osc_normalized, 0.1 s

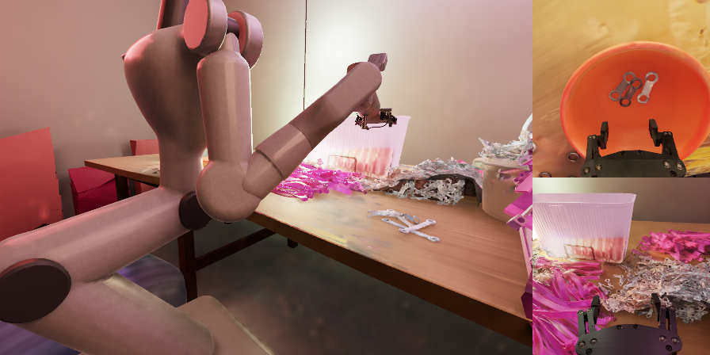R 461 -310 244, 92 28 -27, 30 -95 2, 70. L 395 478 69, 0 0 -100, -22 -98 0, 58. Camera -311 -681 244, 66 72 -20, 74 -67 0

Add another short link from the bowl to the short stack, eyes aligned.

[0.000, 0.000, 0.000, 0.000, 0.000, 0.000, -1.00, 0.073, -0.042, -0.047, -0.002, -0.003, -0.012, 0.23]
